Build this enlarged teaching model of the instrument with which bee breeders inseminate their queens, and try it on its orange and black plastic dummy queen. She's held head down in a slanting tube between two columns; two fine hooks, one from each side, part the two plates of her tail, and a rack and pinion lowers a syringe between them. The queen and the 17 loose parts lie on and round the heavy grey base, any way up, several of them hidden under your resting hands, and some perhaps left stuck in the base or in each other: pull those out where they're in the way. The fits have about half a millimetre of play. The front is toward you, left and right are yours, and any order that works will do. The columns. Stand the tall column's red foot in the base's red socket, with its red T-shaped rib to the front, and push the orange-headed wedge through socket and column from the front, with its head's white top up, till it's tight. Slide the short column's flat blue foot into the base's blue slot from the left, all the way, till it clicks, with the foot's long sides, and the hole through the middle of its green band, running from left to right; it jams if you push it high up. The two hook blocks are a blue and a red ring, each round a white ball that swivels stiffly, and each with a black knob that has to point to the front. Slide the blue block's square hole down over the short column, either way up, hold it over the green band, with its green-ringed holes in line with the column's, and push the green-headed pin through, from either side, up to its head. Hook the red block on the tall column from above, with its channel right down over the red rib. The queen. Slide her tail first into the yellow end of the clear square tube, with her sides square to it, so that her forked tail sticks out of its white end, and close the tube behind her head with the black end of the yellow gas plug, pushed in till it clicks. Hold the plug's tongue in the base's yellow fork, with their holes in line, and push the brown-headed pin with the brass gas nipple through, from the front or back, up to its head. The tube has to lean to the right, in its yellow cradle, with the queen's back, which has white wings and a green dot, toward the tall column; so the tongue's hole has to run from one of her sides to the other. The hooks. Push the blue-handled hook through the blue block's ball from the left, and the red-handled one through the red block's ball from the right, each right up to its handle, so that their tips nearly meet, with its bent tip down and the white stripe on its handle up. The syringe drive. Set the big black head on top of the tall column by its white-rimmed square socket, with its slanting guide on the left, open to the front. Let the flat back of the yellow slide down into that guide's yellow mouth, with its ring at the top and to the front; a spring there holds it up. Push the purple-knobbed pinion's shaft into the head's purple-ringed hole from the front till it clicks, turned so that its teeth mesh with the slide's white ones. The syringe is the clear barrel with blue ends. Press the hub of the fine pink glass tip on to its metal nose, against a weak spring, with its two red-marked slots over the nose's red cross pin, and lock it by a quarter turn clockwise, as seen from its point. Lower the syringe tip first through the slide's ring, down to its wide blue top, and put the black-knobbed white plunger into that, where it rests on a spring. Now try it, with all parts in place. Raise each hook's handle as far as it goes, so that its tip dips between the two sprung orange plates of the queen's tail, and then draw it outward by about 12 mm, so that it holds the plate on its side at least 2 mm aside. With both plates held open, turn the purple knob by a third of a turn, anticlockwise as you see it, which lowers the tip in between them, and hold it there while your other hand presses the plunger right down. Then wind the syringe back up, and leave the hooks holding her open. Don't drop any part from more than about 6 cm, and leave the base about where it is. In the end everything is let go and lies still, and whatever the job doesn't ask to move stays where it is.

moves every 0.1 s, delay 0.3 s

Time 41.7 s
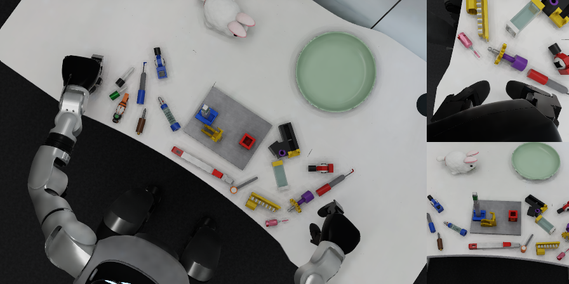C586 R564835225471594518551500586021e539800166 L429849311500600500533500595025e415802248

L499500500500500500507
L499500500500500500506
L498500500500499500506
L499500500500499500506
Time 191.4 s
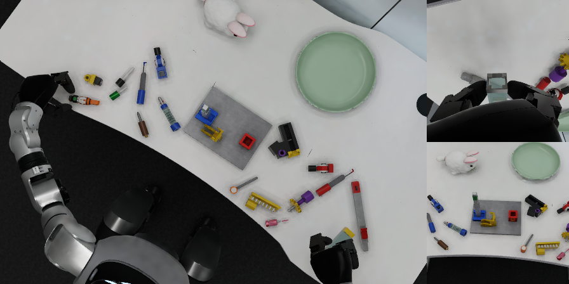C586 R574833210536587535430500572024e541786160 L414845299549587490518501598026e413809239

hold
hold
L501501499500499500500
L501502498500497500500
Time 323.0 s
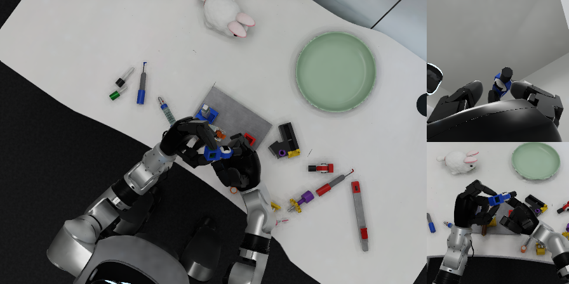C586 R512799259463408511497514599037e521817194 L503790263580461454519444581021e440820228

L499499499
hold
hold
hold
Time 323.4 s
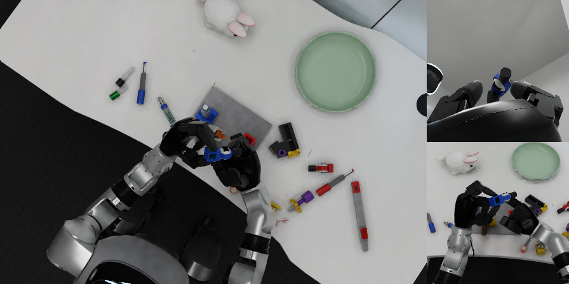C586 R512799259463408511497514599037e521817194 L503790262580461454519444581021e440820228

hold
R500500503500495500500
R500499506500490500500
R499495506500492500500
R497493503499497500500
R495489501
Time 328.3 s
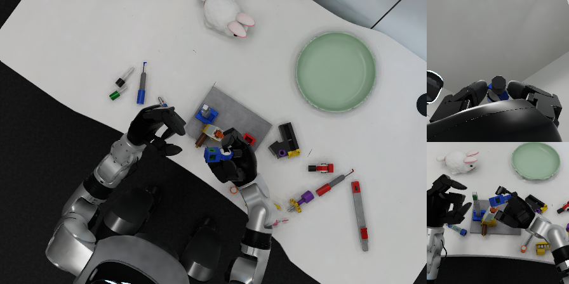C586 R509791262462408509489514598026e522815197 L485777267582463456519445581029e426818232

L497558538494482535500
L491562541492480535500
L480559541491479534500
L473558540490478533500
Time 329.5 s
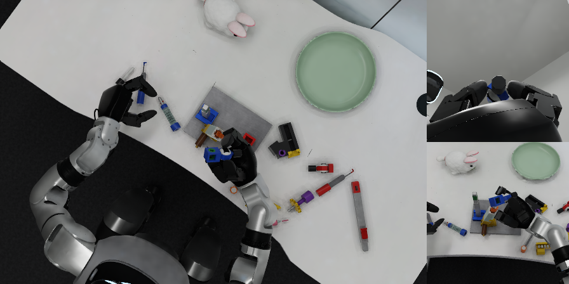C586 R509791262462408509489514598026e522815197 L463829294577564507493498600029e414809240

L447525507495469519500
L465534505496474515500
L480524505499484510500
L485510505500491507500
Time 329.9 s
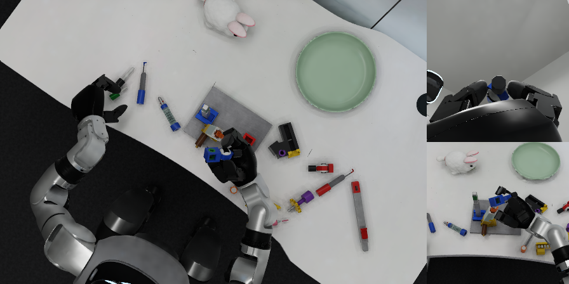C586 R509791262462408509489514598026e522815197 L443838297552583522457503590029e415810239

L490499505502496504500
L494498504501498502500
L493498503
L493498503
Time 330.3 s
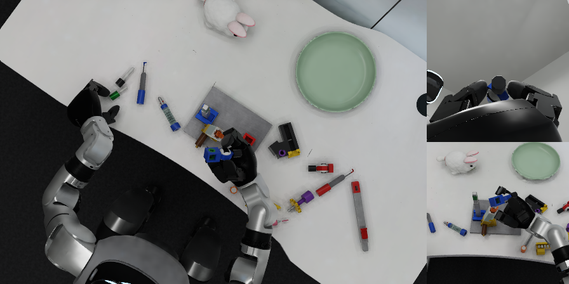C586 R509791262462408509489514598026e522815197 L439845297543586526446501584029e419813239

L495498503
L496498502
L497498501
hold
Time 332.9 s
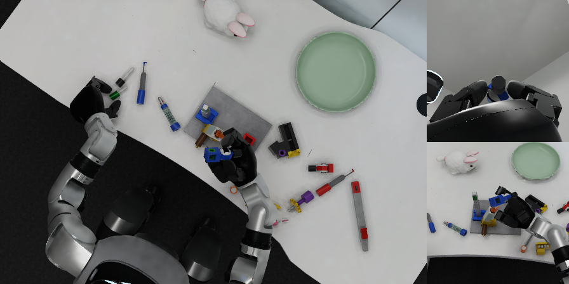C586 R509791262462408509489514598026e522815197 L439850300541587528445499584024e422813240

L505502499
L504502499
L503502498
L503502498
L503502499
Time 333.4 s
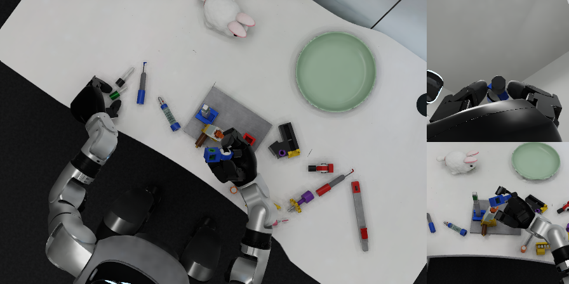C586 R509791262462408509489514598026e522815197 L440850300540587528445498584024e422813240

L503502499
L502502499
L502502498
L503502498
L502502498
L502502498
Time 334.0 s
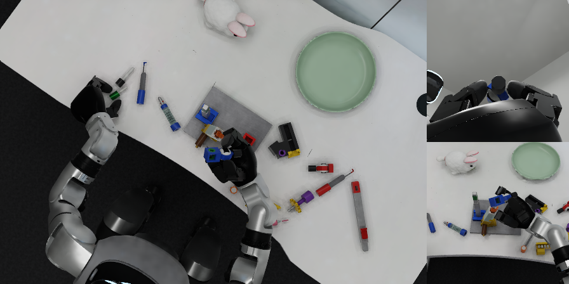C586 R509791262462408509489514598026e522815197 L440850300540587528445498584024e423813240

L502502498
L502502498
L502502498
L502502498499500499477
L502502498499500499477
L499501499500499500487
L497500500500499501490
L497500500500499501490
L497500500500499501490
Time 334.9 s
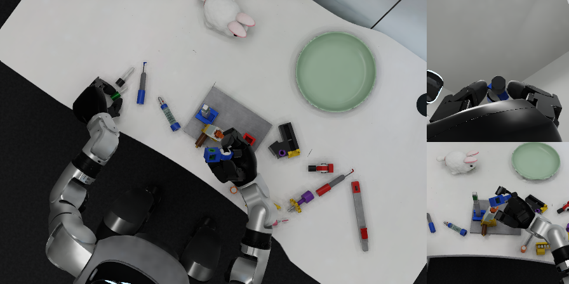C586 R509791262462408509489514598026e522815197 L441850300542587527446500584014e423813240

L497500500
L498500500
L498500500
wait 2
R494490494501501490490 L499491500
R489479487501502480490 L499483500
R480488490502504470490 L491473508
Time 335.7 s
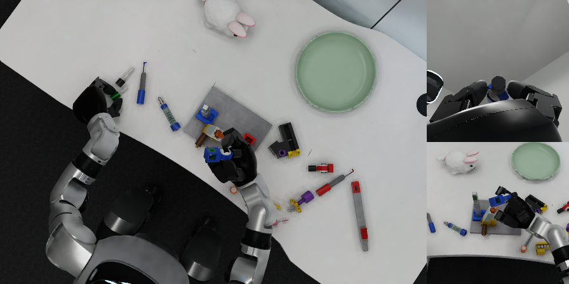C586 R509791262462408509489514598026e523815196 L441850300542587528446499584014e423813240

R476503498502505465490 L482467518501502499490
R477519506503507462490 L470459527
R481523508504508460490 L465454530
R486523509506509461490 L451472532
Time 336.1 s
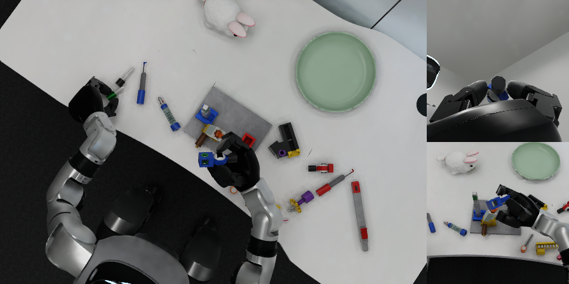C586 R504787259436424509497515599026e526813195 L436844302540588526445500584014e419810242

R489522509508509461490 L441492534502500497490
R494520509510509461490 L459501523502500498490
R497518509511509461490 L481499512
R501515509513509461490 L497494506
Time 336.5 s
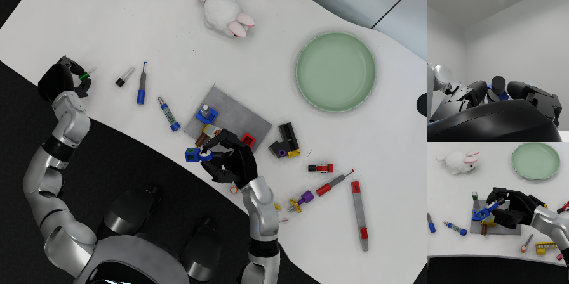C586 R497795262409460513511507599026e530810195 L420834312541588526445501584014e412800247

R503512509514508462490 L498492506503501501490
R506509509516508462490 L498492506
R507506509517508463490 L498492505
R509502509518508463490 L498494504
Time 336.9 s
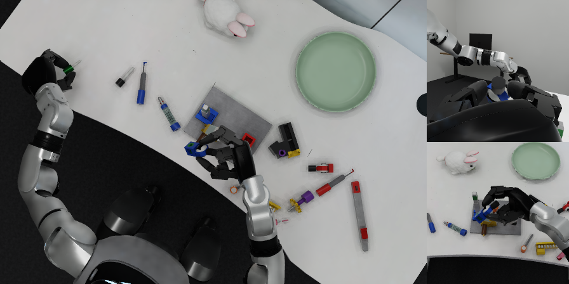C586 R496801264402503518518487598026e533807196 L415836314542587525445502584014e411798248

R509498509519507463490 L499496502
R510494509521506464490 L500498502
R510491509521506464490
R509488508523506465490
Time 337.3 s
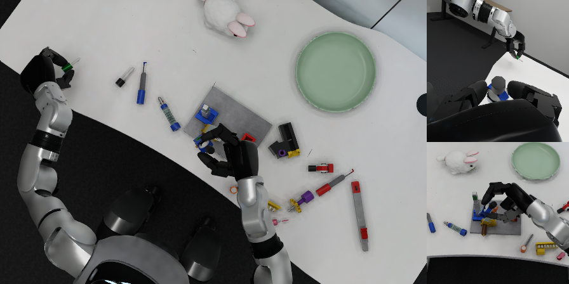C586 R498803267413540529513461591026e536802197 L415834315541587527446500584014e411798248

R508485507523505465490
R508482505524505465490
R507479505525505465490
R505477503526504466490
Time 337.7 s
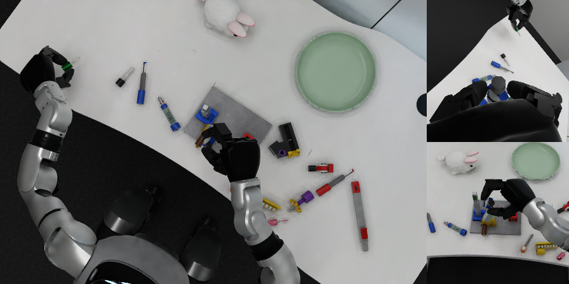C586 R500801269436563545494439579026e539797199 L415834315541587527446500584014e411798248

R503475502527504467490
R501476503528503467490
R499477504528503468490
R496502518524504475490
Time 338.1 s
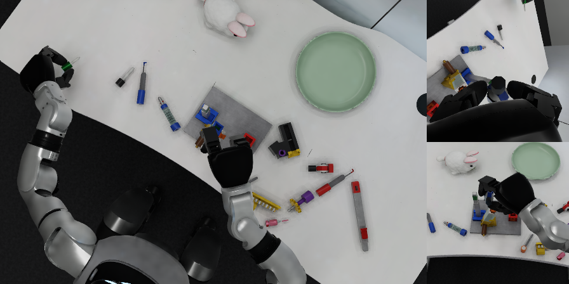C586 R500795269465568564467427560026e540792201 L415834315541587527446500584014e411798248

R493525532519504482490
R490544536512503489490
R493550531507502491490
R498532518504502495490
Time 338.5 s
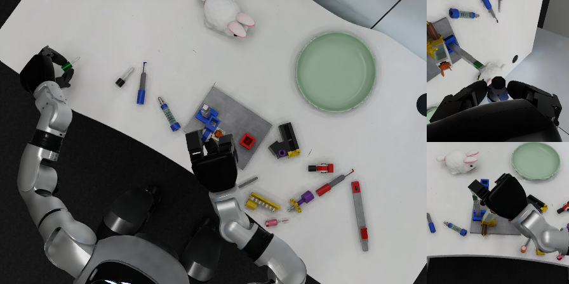C586 R495796274483557580445427541026e538791205 L415834315541587527446500584014e411798248

R504511510503502496490
R506498504503502498490
R503495502503501499490
R503494502504501500490
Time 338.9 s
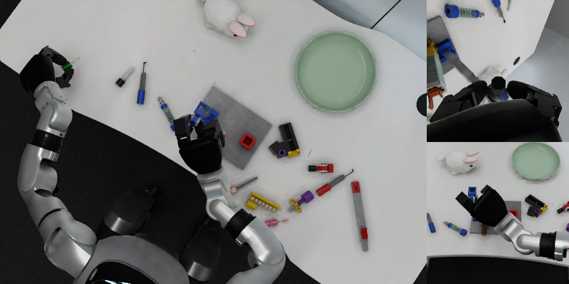C586 R493810281488556582441430539026e530797210 L415834315541587527446500584014e411798248

R503494502504501500490
R503495502503501500490
R502496502
R501498501
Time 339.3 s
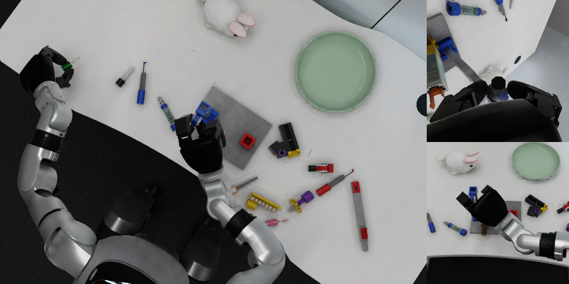C586 R493810282488554583440429538025e530797210 L415834315541587527446500584014e411798248

hold
hold
hold
hold
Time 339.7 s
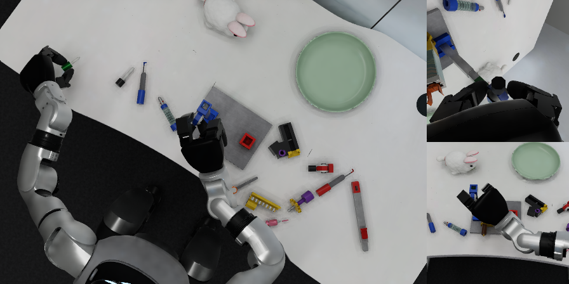C586 R493809282489553584440429537025e530797211 L415834315541587527446500584014e411798248

R500502501500501499490
R500503502501502497490
R500504502501503496490
R500506501501503495490
R500506501500502497490
R501507500
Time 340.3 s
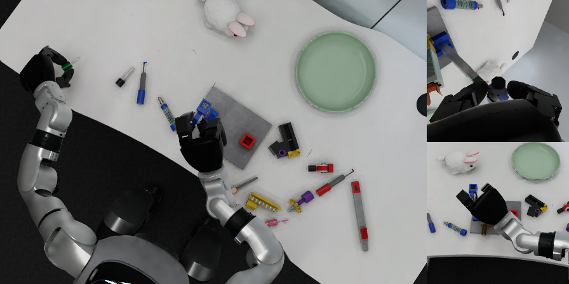C586 R493809283491552585440429537025e530798211 L415834315541587527446500584014e411798248

R501507500
R500507499499500500490
R500507500
R499507499498499500490
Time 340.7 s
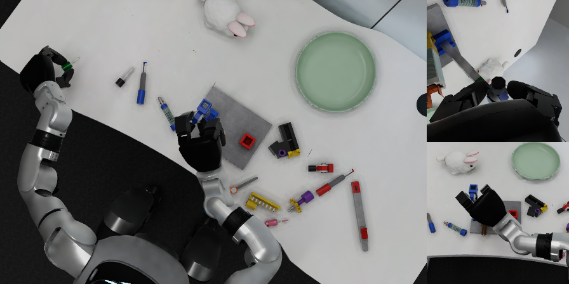C586 R494810283494552585439431538025e529799211 L415834315541587527446500584014e411798248

R499506499
R499505499
R500504499
R500503499
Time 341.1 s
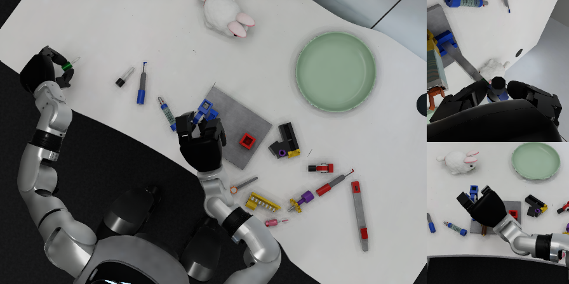C586 R493812283494552585439431538025e528799211 L415834315541587527446500584014e411798248

R500503499
R499503499
R499502499
hold
hold
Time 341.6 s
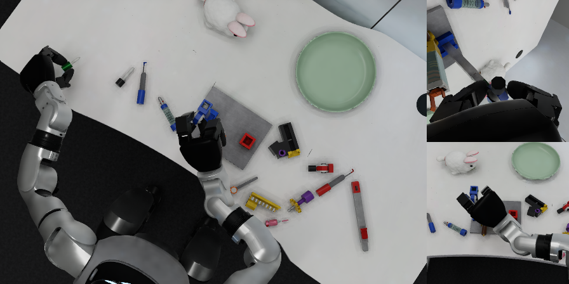C586 R494812283494553585439431538025e528799211 L415834315541587527446500584014e411798248

hold
R500502501499500501490
R500504501497500503490
R500505501496500504490
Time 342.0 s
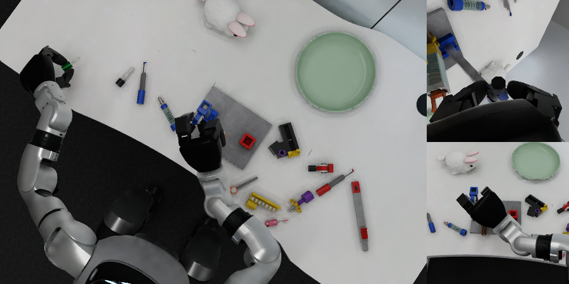C586 R493812283493553584439431539025e528799211 L415834315541587527446500584014e411798248

R500504500496500504490
R501502501498501503490
hold
hold
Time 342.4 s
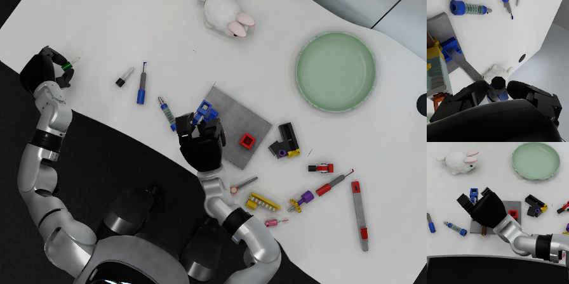C586 R493814283491556582441431541025e528799211 L415834315541587527446500584014e411798248

hold
hold
R500503500
R500505500
R500507500
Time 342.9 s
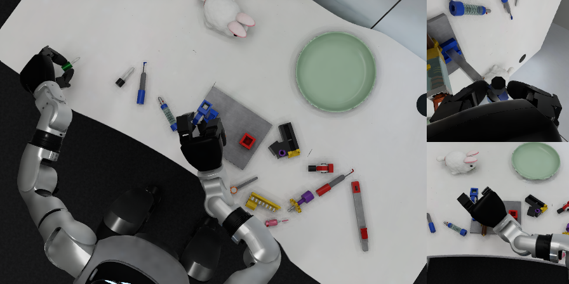C586 R493814283491556582442430542025e528800211 L415834315541587527446500584014e411798248

R500508499498500501490
R500506499
R500506499
R500505499
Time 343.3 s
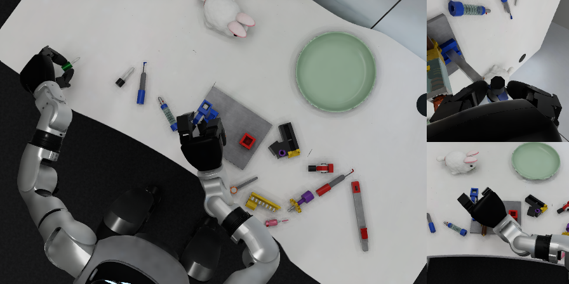C586 R494814283491555583442429541025e528800211 L415834315541587527446500584014e411798248

R500505499
R500505499
R500505499
R500505499
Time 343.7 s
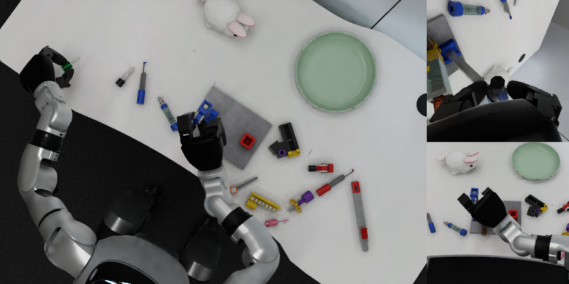C586 R493815283491556582443429541025e528800211 L415834315541587527446500584014e411798248

R500505499
R500504499
R500504499
R500503499
R500502499
R500502499
R501502500
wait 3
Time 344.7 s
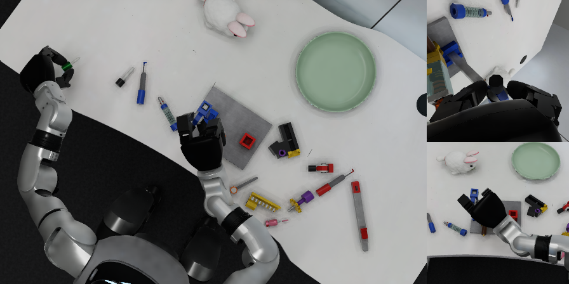C586 R493816283491557582443430542025e528800211 L415834315541587527446500584014e411798248

R500498500
R499495501503499500490
R500496501503499500490
R500499501
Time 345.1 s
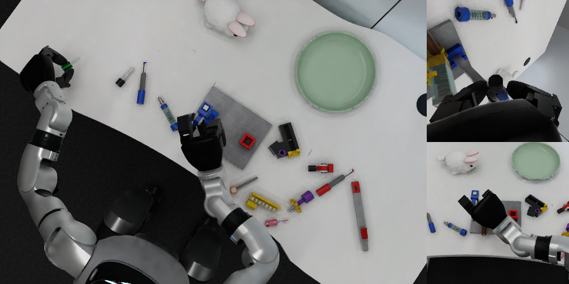C586 R493817283491559580443431544025e528801211 L415834315541587527446500584014e411798248

R500500501
R500502501
R500502500504500497490
R499502500506500494490
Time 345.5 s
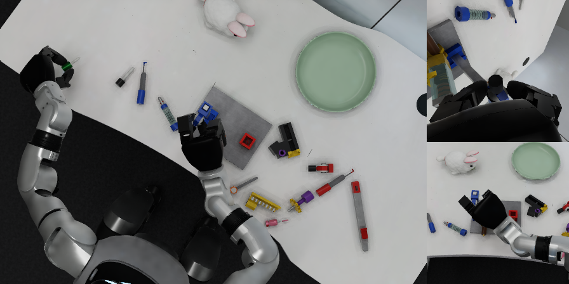C586 R493817283490558581443430543025e527801211 L415834315541587527446500584014e411798248

R500502500505501494490
R501502501503501496490
hold
hold
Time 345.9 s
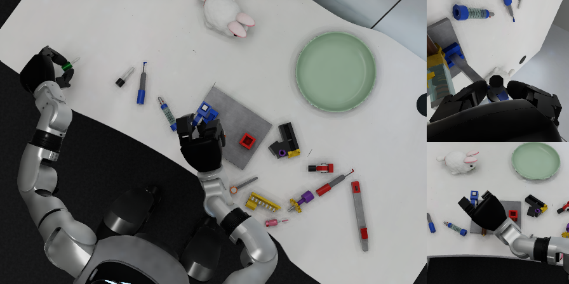C586 R493818283492553584440430539025e527801211 L415834315541587527446500584014e411798248

hold
hold
hold
L513496509509508505490
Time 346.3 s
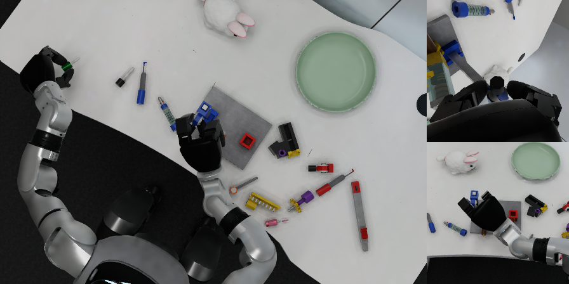C586 R493818283492552585440430538025e526802211 L415834315541587527446500584014e411798248

L526492518518516510490
L541490519525523512490
L550489516527526512490
L559487508528528509490
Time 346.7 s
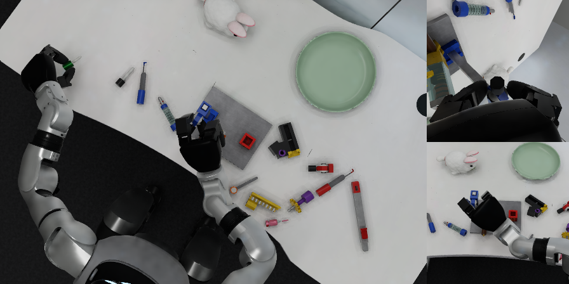C586 R493818283493552585439430538025e526802211 L418834318540586531452490587014e412799248

L563487502527528507490
L568484493527529504490
L570485486526529502490
L571483477526530499490
